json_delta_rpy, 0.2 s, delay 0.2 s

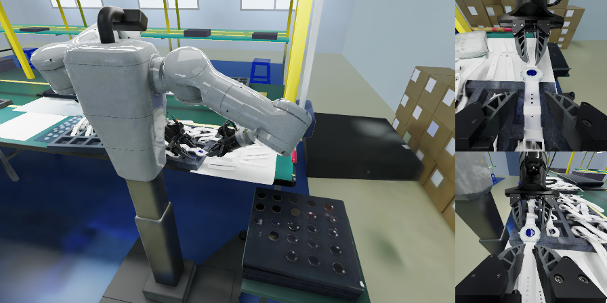R 179 -192 54, 3 83 -55, 100 -4 0, 19. L 184 -111 38, -4 -75 -66, -100 5 0, 51. Camera -600 -436 612, 81 17 -56, 21 -98 0

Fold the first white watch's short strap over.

{"right": {"position": {"x": -1.2, "y": -5.5, "z": 1.8}, "rotation": {"roll": 3.1, "pitch": -0.3, "yaw": 0.2}, "grip": 0.00}, "left": {"position": {"x": 0.6, "y": 6.7, "z": 0.9}, "rotation": {"roll": -1.1, "pitch": 0.1, "yaw": 0.0}}}
